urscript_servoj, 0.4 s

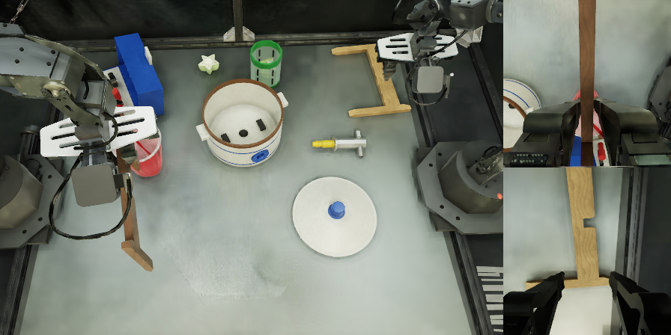R joints -61 -13 43 -4 56 -149, 241 -353 83, 6 0 -100, 1 -100 1, 48. L joints -8 -12 15 2 89 73, -23 181 224, 0 0 -100, -21 98 0, 12. Camera -317 -14 778, 44 -1 -90, -3 -100 0
servoj([-1.0679, -0.2216, 0.7531, -0.0622, 0.9833, -2.5981]) # right
rq_move(28) # right
servoj([-0.1467, -0.2127, 0.2595, 0.0281, 1.5460, 1.2671]) # left
rq_move(199) # left

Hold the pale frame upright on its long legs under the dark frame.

servoj([-1.0926, -0.1326, 0.7695, -0.0387, 0.9224, -2.6746]) # right
rq_move(27) # right
servoj([-0.1467, -0.2122, 0.2594, 0.0281, 1.5445, 1.2671]) # left
rq_move(255) # left
